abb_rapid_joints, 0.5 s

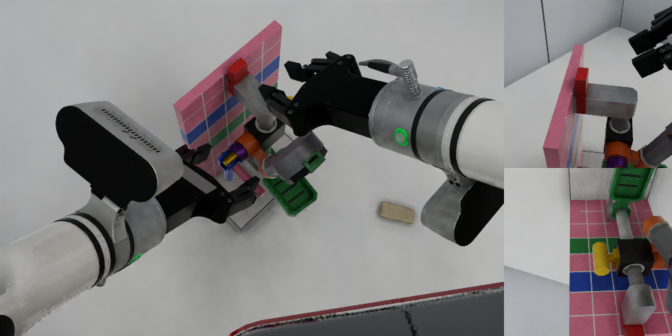R joints 24 103 -116 -128 -158 -72 25, 380 -23 305, 62 50 -60, -61 79 4, 30. L joints -6 -107 112 122 -39 -63 10, 326 49 233, 48 -57 -67, -72 -69 7, 58. Camera 100 55 831, 35 -6 -93, -16 -99 0
T_ROB_R: MoveAbsJ [23.6,102.6,-116.3,-127.7,-157.6,-71.6,25.1], vmax, fine, tool0;
T_ROB_R: g_MoveTo 30.0;
T_ROB_L: MoveAbsJ [-6.4,-106.7,112.1,121.7,-39.2,-62.6,9.5], vmax, fine, tool0;
T_ROB_L: g_MoveTo 57.8;

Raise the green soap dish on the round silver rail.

T_ROB_R: MoveAbsJ [28.3,94.6,-107.1,-129.2,-139.9,-79.1,24.8], vmax, fine, tool0;
T_ROB_R: g_MoveTo 30.9;
T_ROB_L: g_MoveTo 59.0;
